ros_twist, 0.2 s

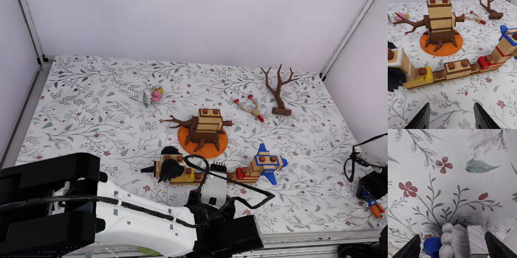R 188 -477 25, 0 -1 -100, 35 -94 1, 81. L 154 45 103, 81 -26 -53, -26 -96 6, 53. Camera -122 206 699, 62 -18 -77, -10 -98 15

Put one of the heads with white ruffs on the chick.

right_twist: {linear: {x: -0.003, y: 0.002, z: 0.000}, angular: {x: 0.00, y: 0.00, z: 0.00}}
right_gripper: {position: 0.082}
left_twist: {linear: {x: 0.000, y: 0.000, z: 0.000}, angular: {x: 0.00, y: 0.00, z: 0.00}}
left_gripper: {position: 0.053}
